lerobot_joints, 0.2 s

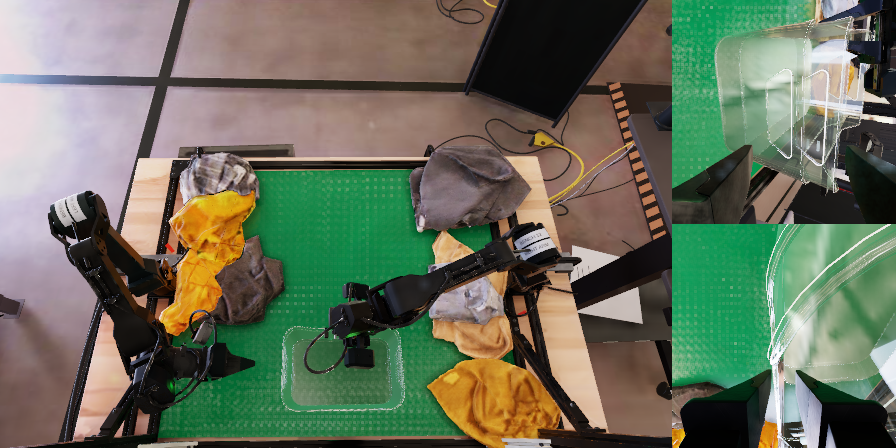R joints 18 114 86 -36 4 18, -136 1 93, -8 44 -89, -100 -1 8, 18. L joints -65 79 35 -6 -54 -133, -209 209 135, 0 -90 -43, -1 -43 90, 49. Camera -301 32 1037, 42 -2 -91, -1 -100 1
{"right_j1.pos": 17.7, "right_j2.pos": 114.3, "right_j3.pos": 86.3, "right_j4.pos": -36.0, "right_j5.pos": 3.7, "right_j6.pos": 17.8, "right_grip.pos": 23, "left_j1.pos": -64.8, "left_j2.pos": 78.5, "left_j3.pos": 34.9, "left_j4.pos": -6.0, "left_j5.pos": -54.0, "left_j6.pos": -132.9, "left_grip.pos": 61}

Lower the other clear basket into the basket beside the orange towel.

{"right_j1.pos": 17.6, "right_j2.pos": 112.8, "right_j3.pos": 87.8, "right_j4.pos": -39.0, "right_j5.pos": 3.6, "right_j6.pos": 17.8, "right_grip.pos": 44, "left_j1.pos": -64.8, "left_j2.pos": 78.5, "left_j3.pos": 34.9, "left_j4.pos": -6.0, "left_j5.pos": -54.0, "left_j6.pos": -132.9, "left_grip.pos": 62}
